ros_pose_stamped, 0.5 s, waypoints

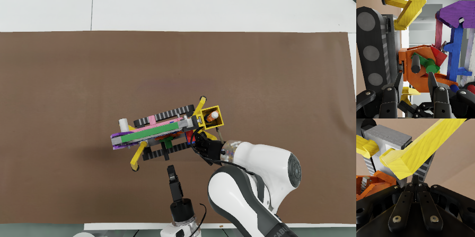R 441 -58 72, 15 56 -82, -83 -38 -41, 0. L 359 23 99, 96 27 0, 0 -1 100, 39. Camera 462 0 748, 11 0 -99, 0 -100 0
right_pose: {position: {x: 0.4414, y: -0.0576, z: 0.0715}, orientation: {x: -0.828, y: 0.473, z: 0.077, w: 0.291}}
right_gripper: {position: 0.0002}
left_pose: {position: {x: 0.3590, y: 0.0227, z: 0.0990}, orientation: {x: 0.429, y: 0.562, z: 0.565, w: 0.426}}
left_gripper: {position: 0.0389}

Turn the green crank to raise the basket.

right_pose: {position: {x: 0.4414, y: -0.0576, z: 0.0654}, orientation: {x: -0.828, y: 0.473, z: 0.077, w: 0.291}}
right_gripper: {position: 0.0000}
left_pose: {position: {x: 0.3798, y: 0.0315, z: 0.0989}, orientation: {x: 0.426, y: 0.564, z: 0.564, w: 0.427}}
left_gripper: {position: 0.0385}
